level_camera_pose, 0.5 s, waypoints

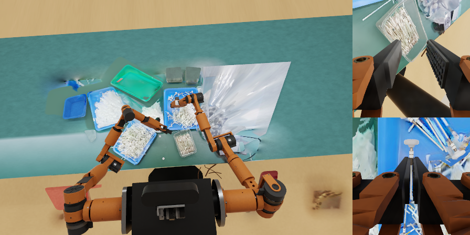R -45 1380 541, -31 92 22, 95 29 11, 3. L -71 1250 314, 67 71 -21, 68 -70 -20, 32. Camera 1447, -1 95 31, 100 1 0
R489845385469592522595529511003 L482812329567571479568430480032

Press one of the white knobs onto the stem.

R489851384469593522595529510016 L483813328567571478568430480033
